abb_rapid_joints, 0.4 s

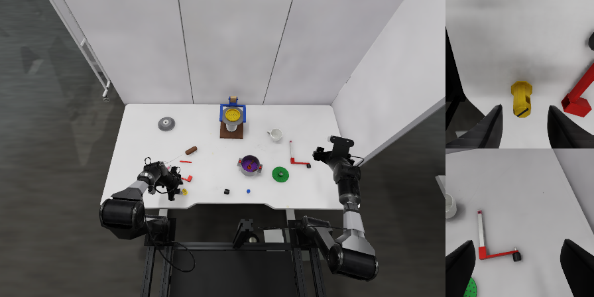R joints -12 56 -41 -2 34 1, 276 -374 237, 72 -15 -68, -23 -97 -2, 74. L joints -5 76 -27 -22 44 -80, 170 239 62, 2 -26 -97, 100 3 1, 38. Camera -151 46 1043, 47 0 -88, 2 -100 1
T_ROB_R: MoveAbsJ [-11.9,56.2,-41.1,-2.4,34.1,1.4], vmax, fine, tool0;
T_ROB_R: g_MoveTo 74.1;
T_ROB_L: MoveAbsJ [-5.1,76.0,-26.7,-21.9,44.1,-79.9], vmax, fine, tool0;
T_ROB_L: g_MoveTo 37.5;

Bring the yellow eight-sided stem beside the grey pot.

T_ROB_R: MoveAbsJ [-15.0,48.6,-42.8,0.9,45.8,-0.2], vmax, fine, tool0;
T_ROB_R: g_MoveTo 75.5;
T_ROB_L: MoveAbsJ [-5.6,76.5,-26.1,-22.4,44.0,-80.6], vmax, fine, tool0;
T_ROB_L: g_MoveTo 36.4;
